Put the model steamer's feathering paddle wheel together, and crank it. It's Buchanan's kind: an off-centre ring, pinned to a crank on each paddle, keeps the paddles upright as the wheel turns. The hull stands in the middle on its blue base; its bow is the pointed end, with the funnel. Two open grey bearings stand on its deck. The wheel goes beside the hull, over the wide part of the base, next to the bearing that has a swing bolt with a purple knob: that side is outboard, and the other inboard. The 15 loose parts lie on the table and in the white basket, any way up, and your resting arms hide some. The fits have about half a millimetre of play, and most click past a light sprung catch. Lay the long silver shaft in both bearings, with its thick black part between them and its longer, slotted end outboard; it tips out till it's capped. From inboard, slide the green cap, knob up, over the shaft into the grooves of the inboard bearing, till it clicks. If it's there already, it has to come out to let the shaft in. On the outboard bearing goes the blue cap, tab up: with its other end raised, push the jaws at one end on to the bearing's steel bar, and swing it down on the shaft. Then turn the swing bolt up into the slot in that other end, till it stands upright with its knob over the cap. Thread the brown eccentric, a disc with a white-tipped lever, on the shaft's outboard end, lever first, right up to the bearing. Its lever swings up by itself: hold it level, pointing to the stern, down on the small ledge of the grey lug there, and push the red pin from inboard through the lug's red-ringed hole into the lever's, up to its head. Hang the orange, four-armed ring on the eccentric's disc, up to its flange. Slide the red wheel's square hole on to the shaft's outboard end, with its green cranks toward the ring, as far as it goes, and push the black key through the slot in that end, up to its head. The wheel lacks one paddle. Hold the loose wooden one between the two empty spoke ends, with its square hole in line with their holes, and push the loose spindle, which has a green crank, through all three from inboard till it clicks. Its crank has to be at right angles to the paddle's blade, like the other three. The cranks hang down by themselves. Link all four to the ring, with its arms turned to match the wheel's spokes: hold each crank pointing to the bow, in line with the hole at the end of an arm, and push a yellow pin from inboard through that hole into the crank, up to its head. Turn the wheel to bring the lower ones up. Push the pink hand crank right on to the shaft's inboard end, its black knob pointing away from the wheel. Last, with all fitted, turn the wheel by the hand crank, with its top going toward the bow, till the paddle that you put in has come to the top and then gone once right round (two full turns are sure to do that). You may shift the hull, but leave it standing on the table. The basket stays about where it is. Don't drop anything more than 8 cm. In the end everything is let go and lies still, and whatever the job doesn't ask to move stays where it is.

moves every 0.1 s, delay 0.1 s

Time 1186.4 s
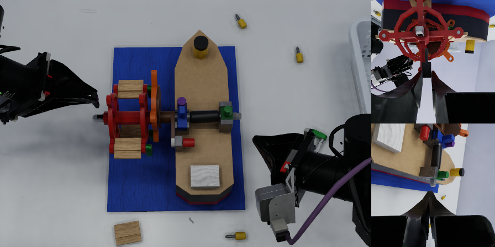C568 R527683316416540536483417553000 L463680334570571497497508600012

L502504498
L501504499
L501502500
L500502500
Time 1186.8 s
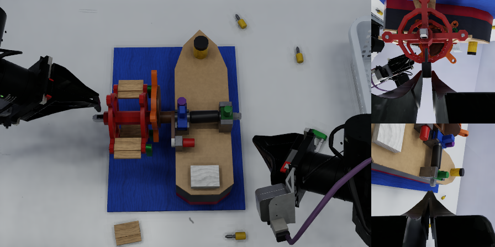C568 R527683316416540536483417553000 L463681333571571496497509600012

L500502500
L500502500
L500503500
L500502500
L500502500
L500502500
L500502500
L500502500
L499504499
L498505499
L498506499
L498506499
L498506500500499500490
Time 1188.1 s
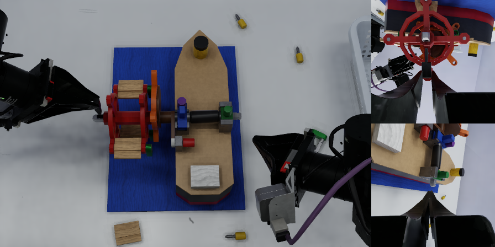C568 R527683316416540536483417553000 L463682333571570495497510599012

L498506501
L498503502
L498501502
L498500502
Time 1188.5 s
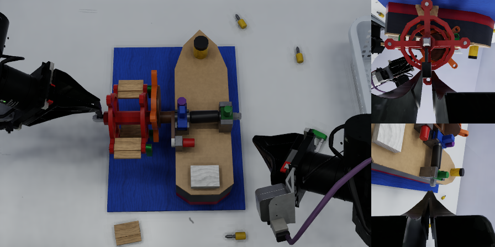C568 R527683316416540536483417553000 L463684333571570495497510599012

L498500501
L498500501
L498500501
L498500501
L498500501
L498500501
L498500501
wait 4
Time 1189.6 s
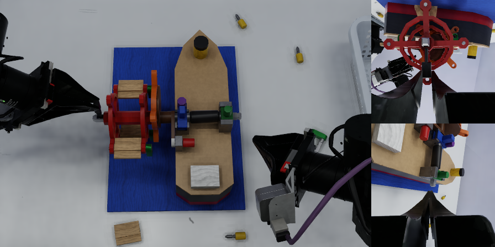C568 R527683316416540536483417553000 L463684333571570495496510599012

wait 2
L500503500
L500505500
L500507499
L500507500
L500508500
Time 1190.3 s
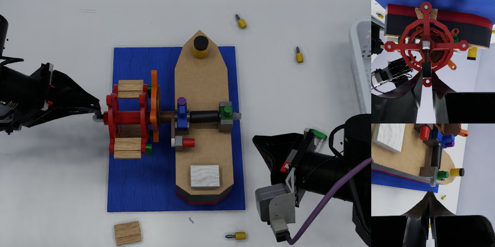C568 R527683316416540536483417553000 L463685332571570495496511599012

L501508501
L501508500
L500509500
L501510500
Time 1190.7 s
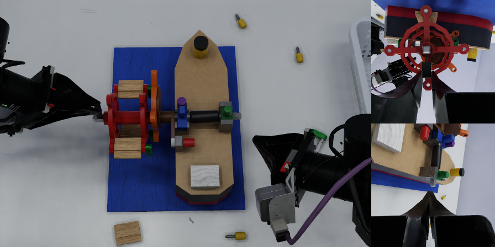C568 R527683316416540536483417553000 L463687332572570496496510599012

L501511499500501501490
L501510500
L501510500
L501508500
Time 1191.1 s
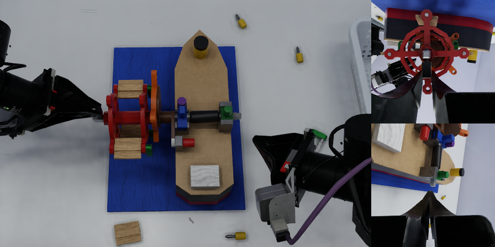C568 R527683316416540536483417553000 L463688332572569496496510599012

L501508500
L501507500
L501506500
L501506500
L501506500
L501506500
L501506500
L501506500
L501506500
L501506500
L501506499
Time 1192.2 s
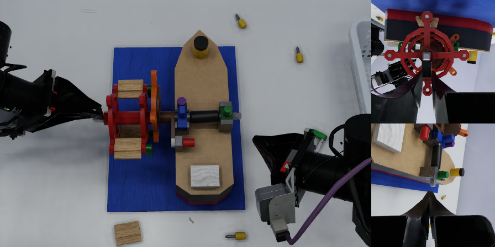C568 R527683316416540536483417553000 L463689332572569496496511599012

L501504499
L501502499
L501502498
L501502498
L501502499
L501502498
L501502499
L501502499
L501502498
L501502499
L501502499
R500494501499501500500 L500501499
R501488501497502499500 L500500500500500501490
R504486505493505498528 L500500500500500501517
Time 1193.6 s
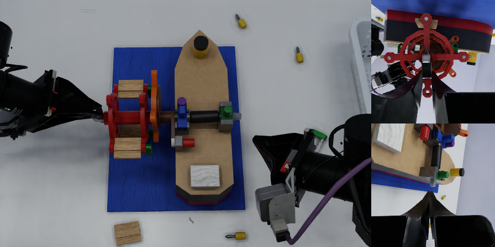C568 R527683316416541536483417553000 L463689332572569495496511599012

R506483510490509497528 L500500501500500501517
R511489514486513495524 L493496501500500501515
R514499515480516493500 L485493501
R518508515477518491500 L480489500
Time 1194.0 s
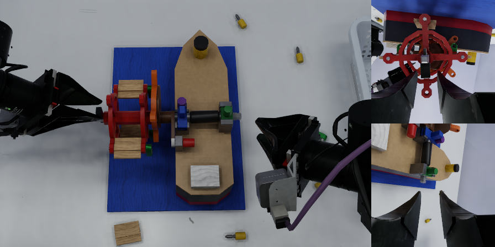C568 R528677319419544538485421559028 L463690332572569496496511599027

R520511514476519490500 L476485501
R523513513476520490500 L480483500504502502500
R525514512476521490500 L485484497505504502500
R526514511477522489500 L491487494507507502500
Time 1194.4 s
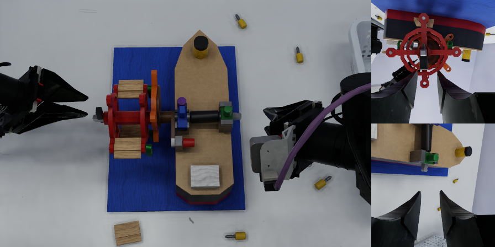C568 R531678324428557539489435575028 L457688333572569497494511599027

R526514509477522489500 L493487493509509502500
R526513508478522488500 L496487491514513503528
R527513507478522488500 L498486490518516503528
R529514506479522487500 L499486488521518504521
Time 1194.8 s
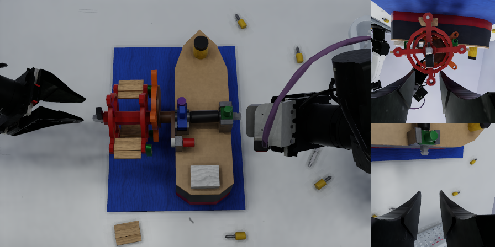C568 R537681328441571538498452588028 L457687331572569495501506600044

R530514504479522487500 L501485487524520504500
R530514502480522486500 L502485485526521504500
R530513501481522486500 L503487484526522504500
R529513500482521485500 L503491483526522504500
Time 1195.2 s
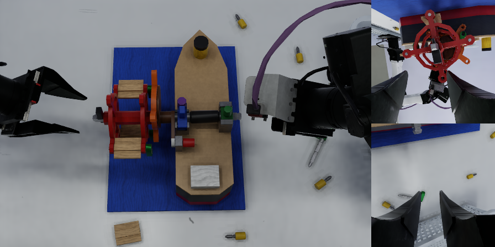C568 R543685331456583533511468594028 L457685329571570496516488598055

R529512500483521485500 L503496483526522504500
R528512500484520485500 L503498484526522504500
R528511499485519486500 L502498486527522504500
R527511498487517486500 L502498487528522504500
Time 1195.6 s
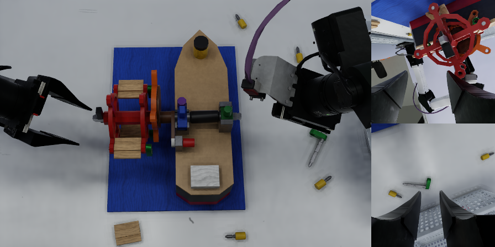C568 R550689333473593525525481595028 L459684324570571497536468588055

R525511498488516487500 L502499487528522504500
R523512498489514487500 L501500488528522504500
R521512499490514488500 L501500489528522504500
R520514500491512488500 L501501490528522504500
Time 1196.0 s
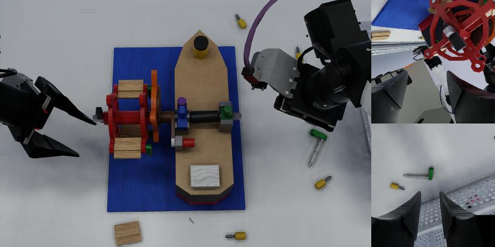C568 R554693333485597518535488593028 L460685320570572498551452572055

R519514501492512489500 L501502490528521504500
R517516501493510490500 L501503490529522504500
R516518501494509491500 L500503491529521504500
R513512500496507493500 L499501496523516504500
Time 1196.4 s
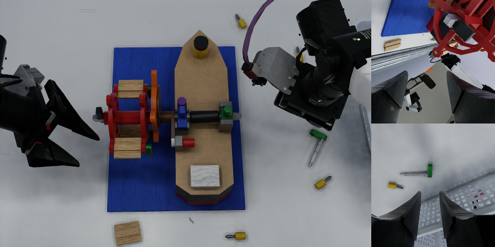C568 R557698334493599513541491591028 L461686316569572500561442554055

R511512501497506494500 L499501498522515504500
R509512501498505495500 L499501499520513504500
R509514500497504495500 L499502497519513504500
R508514500498504496500 L499500498517511503500
